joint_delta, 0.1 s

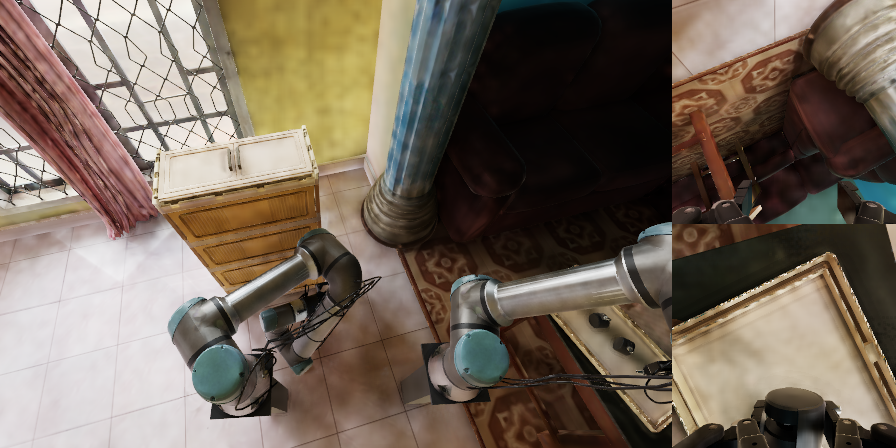R joints -15 -56 103 -136 -91 -102, -28 -914 576, 0 2 -100, 5 100 2, 49. L joints 38 12 119 -295 -105 33, 317 -8 422, 36 -90 -26, 86 22 46, 72. Camera -124 43 1628, 54 -3 -84, -6 -100 0

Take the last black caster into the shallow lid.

R495532505455505498518 L500500500500500500499
